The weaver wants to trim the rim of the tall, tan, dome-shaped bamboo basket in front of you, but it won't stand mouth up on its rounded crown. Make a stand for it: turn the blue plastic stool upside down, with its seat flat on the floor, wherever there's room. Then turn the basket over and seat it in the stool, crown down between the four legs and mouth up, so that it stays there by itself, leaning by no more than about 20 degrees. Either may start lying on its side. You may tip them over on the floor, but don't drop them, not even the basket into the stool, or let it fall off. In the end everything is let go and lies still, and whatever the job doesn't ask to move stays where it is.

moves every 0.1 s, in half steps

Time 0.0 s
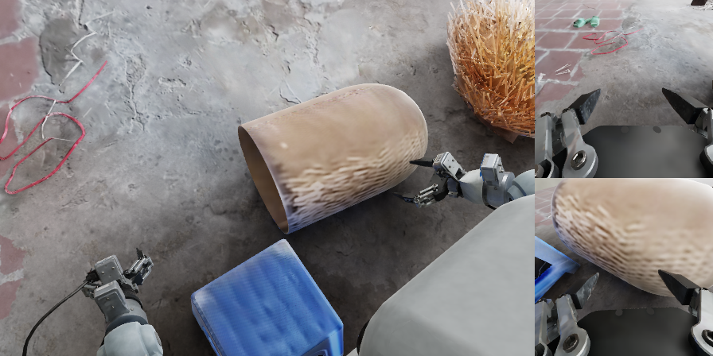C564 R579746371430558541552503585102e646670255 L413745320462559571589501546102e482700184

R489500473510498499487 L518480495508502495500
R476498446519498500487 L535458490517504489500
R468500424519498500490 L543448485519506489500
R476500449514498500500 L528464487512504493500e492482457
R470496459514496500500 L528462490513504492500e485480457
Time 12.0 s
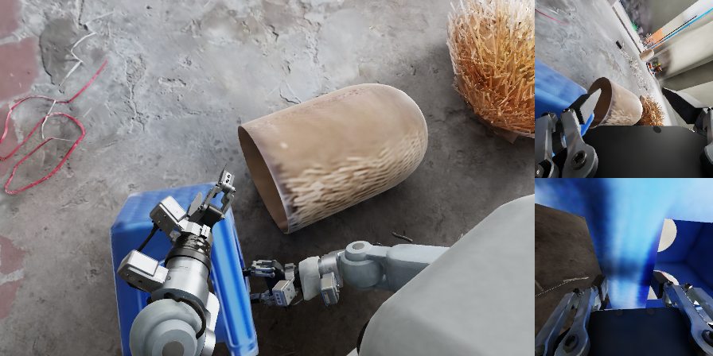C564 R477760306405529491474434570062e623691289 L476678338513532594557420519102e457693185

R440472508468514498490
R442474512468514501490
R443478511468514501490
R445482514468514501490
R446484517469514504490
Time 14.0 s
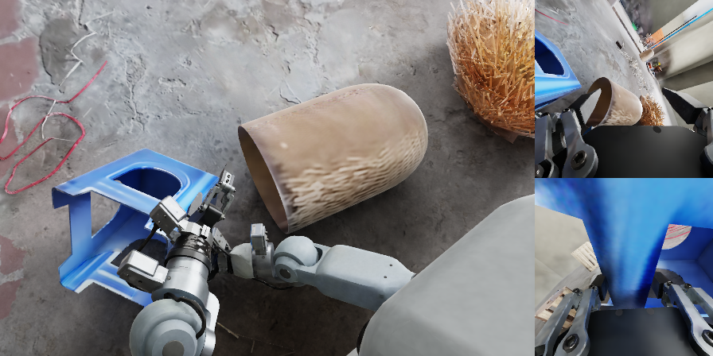C564 R439747317401515500508552585061e592703283 L476678338513532594557420519102e457693185

R475442505466506511490
R479446510465508513490
R481450511465506513490e495500508
R484458513468506513490e497498519
R485466512471504512490
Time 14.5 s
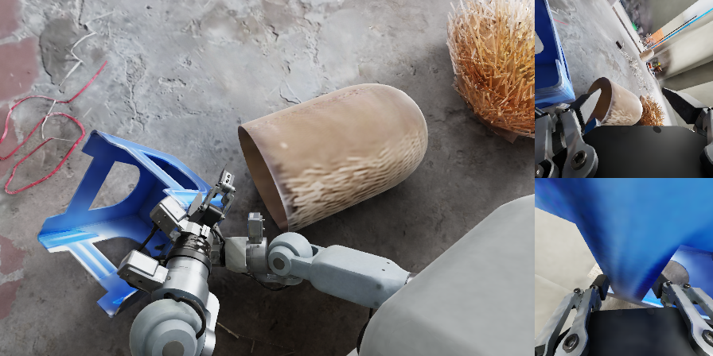C564 R436737320400506502506575566060e590704283 L476678338513532594557420519102e457693185

R486472510468504513490
R490476512465504513490
R494488513465504510490e492500512
R495498508465502510490e495498518
R497514498466498509490
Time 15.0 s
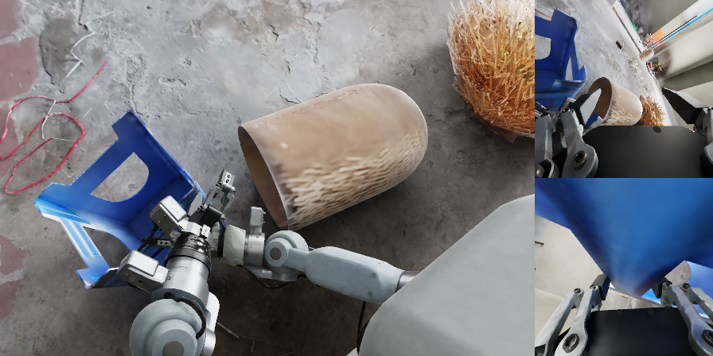C564 R434730325400493507496592538060e586704284 L476678338513532594557420519102e457693185

R497524493464498508490
R501534498464500508490
R505542503464500508490e486498517
R502538497477498502490e498496529
R500500500500500500490
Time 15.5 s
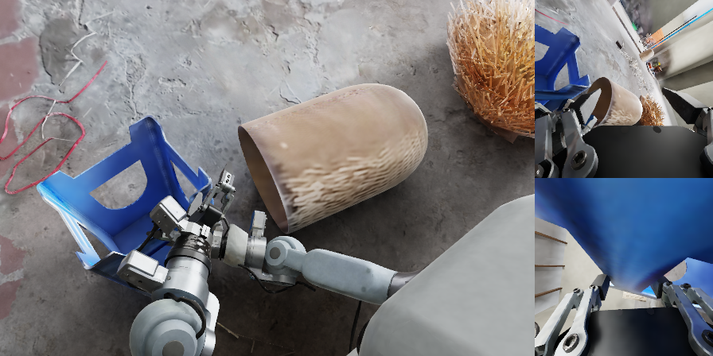C564 R435732327401486510488598517060e584704284 L476678338513532594557420519102e457693185

R500500500500500500490
R503498509493504503490
R501500506
hold
Re494502487
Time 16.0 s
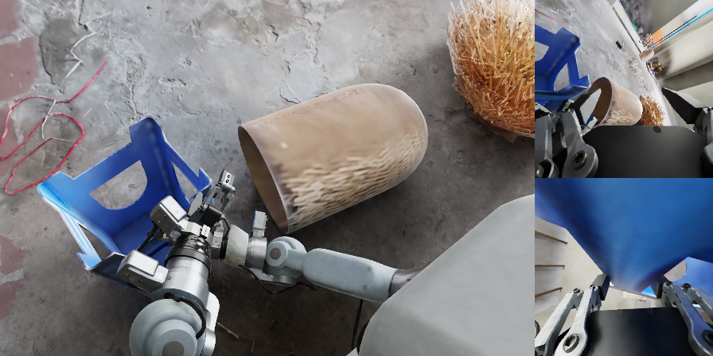C564 R435732327402486511488598516060e584704286 L476678338513532594557420519102e457693185

Re494502487
hold
hold
hold
R491502496507500504490
R482502491511500509490
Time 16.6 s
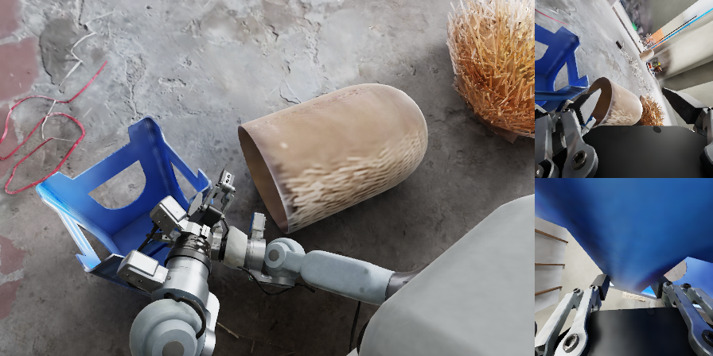C564 R434733327402484511486597519060e582704285 L476678338513532594557420519102e457693185

R479500491511500509490
R484496495506498506490e484496532
R488492497506498506490e488494537
R487490491509498508490
R485492490508500510490
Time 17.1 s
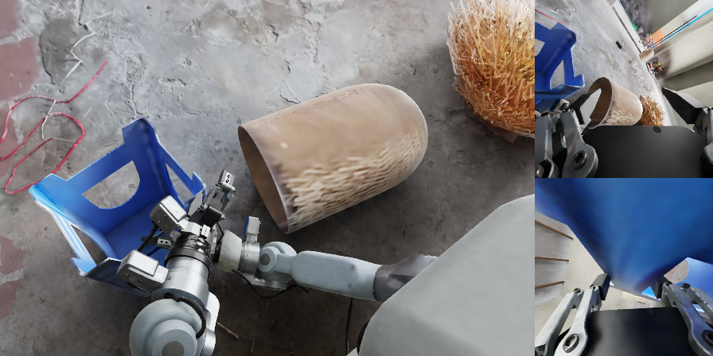C564 R432733326403479510482595524060e578703290 L476678338513532594557420519102e457693185

R483492489509498508490
R485494490509498508490e475494527
R491492496506500506490e486494529
R494496491
R497496493
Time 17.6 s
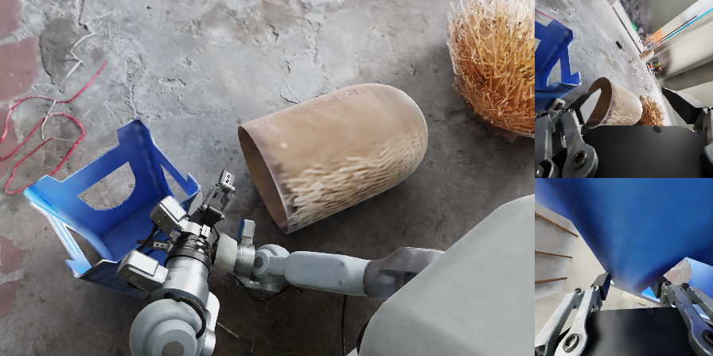C564 R429733325404474509478593529058e573703294 L476678338513532594557420519102e457693185

R499494494
R498494496
R498496496
R498496496
R499496497
R499496497
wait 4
R497512491497500498490
R493522481493500496490
R493528481493500493490
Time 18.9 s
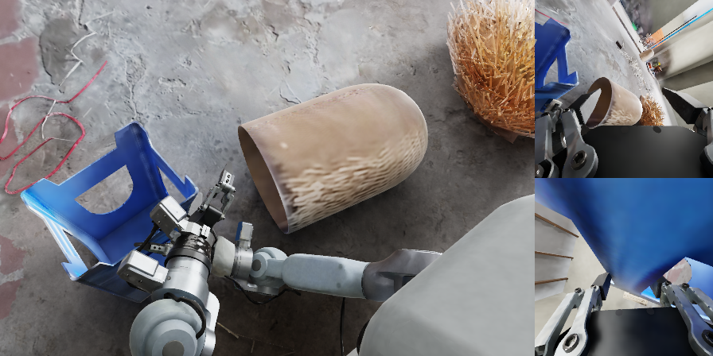C564 R428733323404474509477593527058e572703293 L476678338513532594557420519102e457693185

R496534481492500490490
R499538480492498490490e503498509
R499542480492498490490e503496514
R499544483495498490490
R502542487497498491490
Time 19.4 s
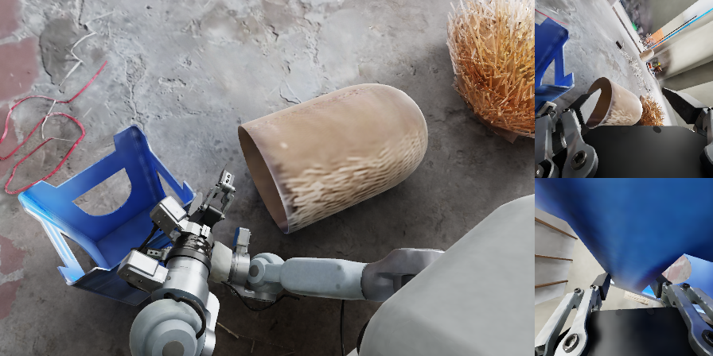C564 R426734320404475510478595524059e572702294 L476678338513532594557420519102e457693185

R503544488495498490490
R503546488493500488490
R502548487494500487490e504498512
R502546489494500487490e505496518
R505542496498498489490
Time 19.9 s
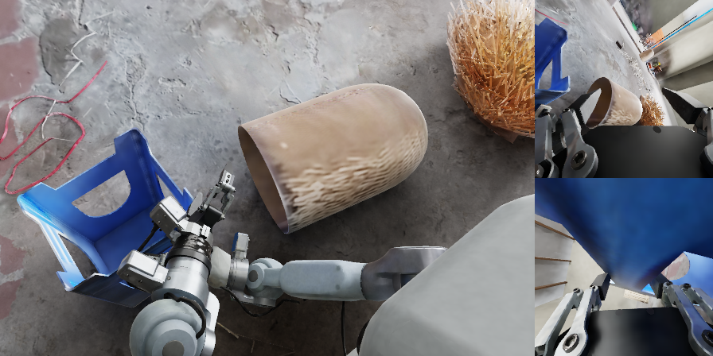C564 R426735318403477510479595522060e572702295 L476678338513532594557420519102e457693185

R506538502498500492490
R506536502498500492490
R507534504497500491490
R507534504497500491490
R507534504498502492490
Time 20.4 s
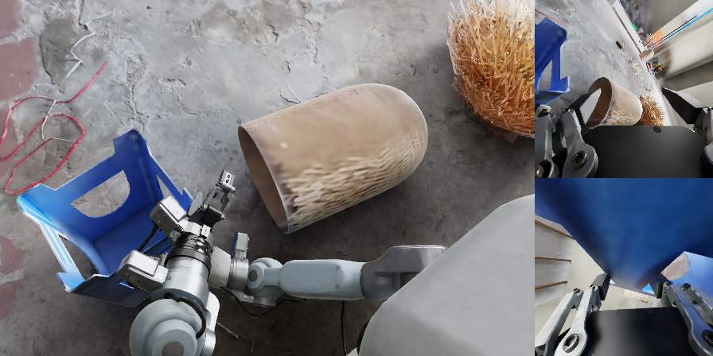C564 R425736317403477509479595522060e572702296 L476678338513532594557420519102e457693185

R507534504498502492490
R507534504498502492490
R507534504498500492490
R507534504498500492490
R507534504498502492490
R507534504497502491490
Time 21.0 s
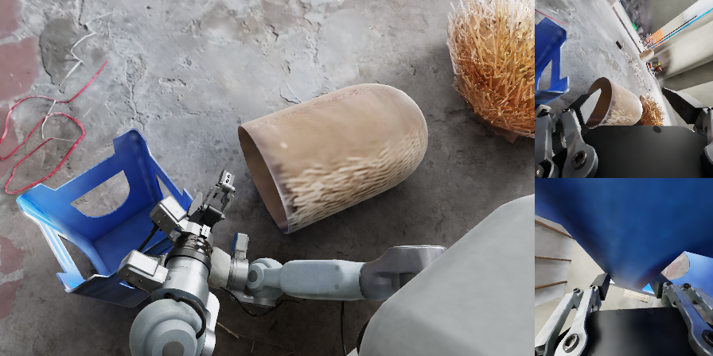C564 R425736317403477509479595522060e571702296 L476678338513532594557420519102e457693185

R507532504498502492490
R507532504498500492490
R508530505498500492490
R508530505498502492490
R507530507498502492490
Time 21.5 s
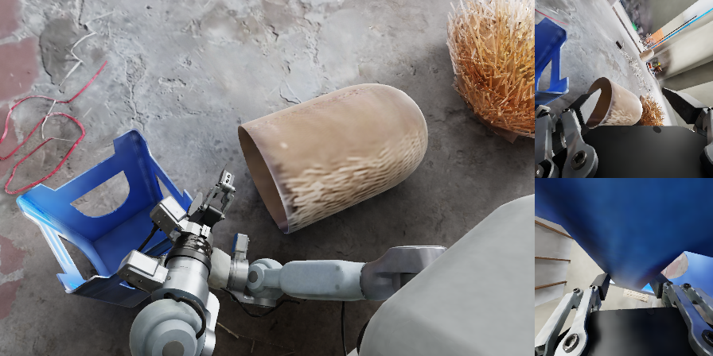C564 R425736317403478509480596521061e572702296 L476678338513532594557420519102e457693185

R507528507498502492490
R507528507498502492490
R507528507500502493490
R507528507499502494490
R507528507499502494490
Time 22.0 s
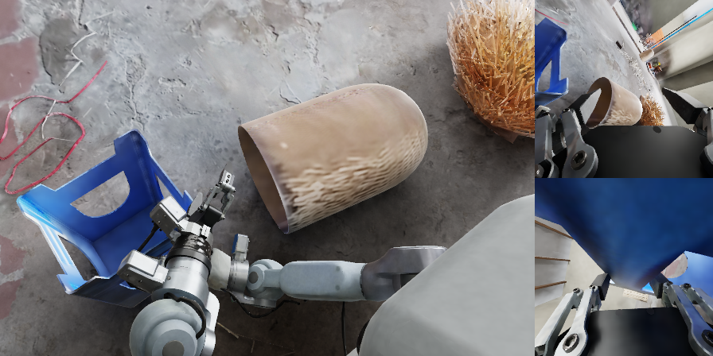C564 R426737317403478509480596522061e572702295 L476678338513532594557420519102e457693185

R506526509497502493490
R506526509498502492490
R506526509498502492490
R508526510499502494490
R508526510499502494490
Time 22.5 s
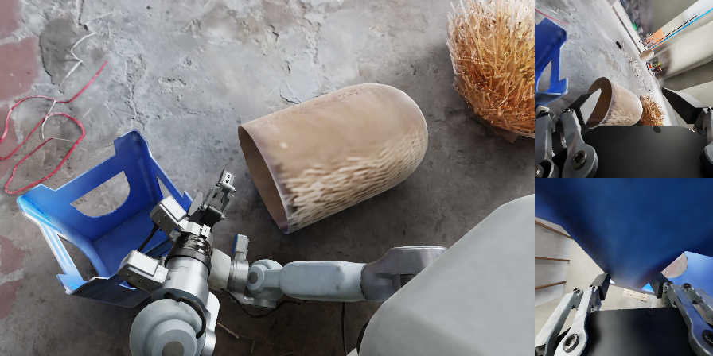C564 R425737316403478509481596521061e572702295 L476678338513532594557420519102e457693185

R508526510499502494490
R507524512499502494490
R507524512499502494490
R507524512497502493490
R507524512497502493490
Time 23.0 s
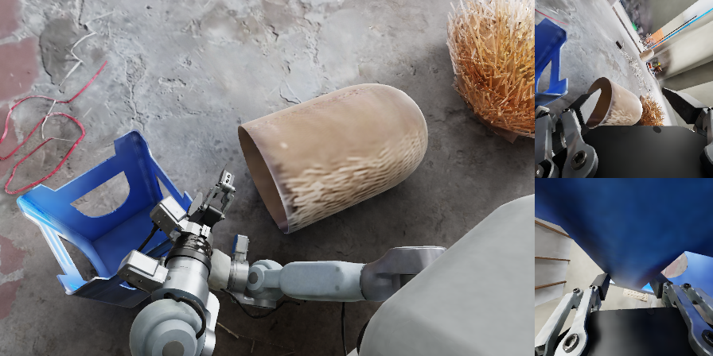C564 R425737316403478509480596521061e572702295 L476678338513532594557420519102e457693185

R508522510499502494536
R508520510499502494536
R508516510499502494531
R501496503500500500512
R500492500
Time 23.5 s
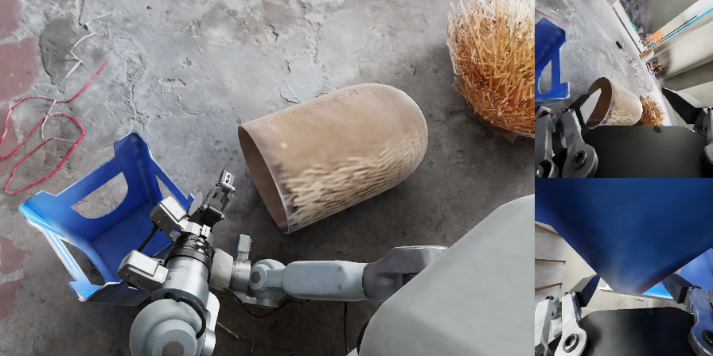C564 R426740317402482510484597521095e573702295 L476678338513532594557420519102e457693185

R502496501
R502496501
R501496503
hold
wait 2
R528500494 L502502501500500500460
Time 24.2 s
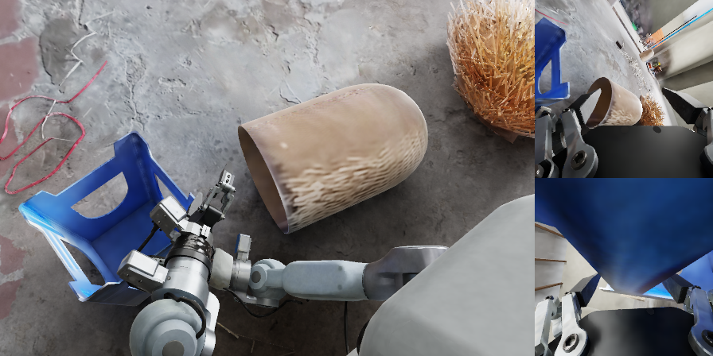C564 R427740317402481510484596521095e573702296 L476678338513532594557420519102e457693185

R554502487 L502504504500500500460
R570508484 L503506507500500500469
R571504479 L503506507500500500488e483492503
R562500481 L501504506e481492504
R565496485498496499500 L503506507
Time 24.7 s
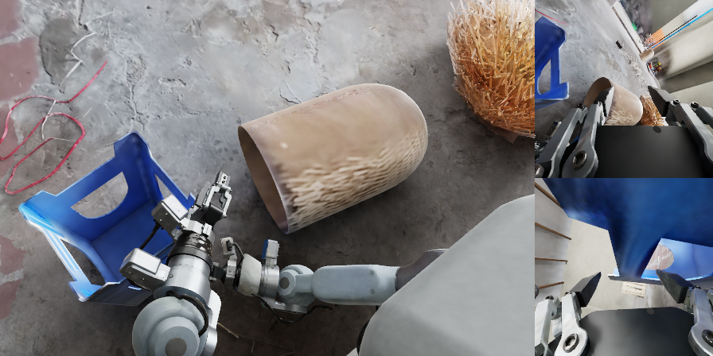C564 R444741314402481510484597520095e590702295 L476679339513532594557420519061e455692186

R569492490496494499500 L503508509
R570492495494494498500 L503508509
R568490492494492498500 L502510511
R569490493494492498500 L504512512
R571490494494492498500 L504512512
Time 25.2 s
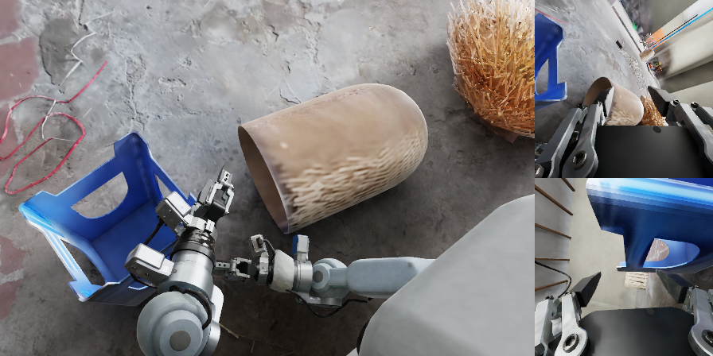C564 R460739313402483505484598515095e605697297 L477681341513532594557420519061e455693187

R570490491494492498500 L507516519
R569490493493492500500 L506520523501500498500
R569492493491492499500 L508524524
R569494493491490496500 L513538532504498498500
R571492494491490496500 L519550541508496498500
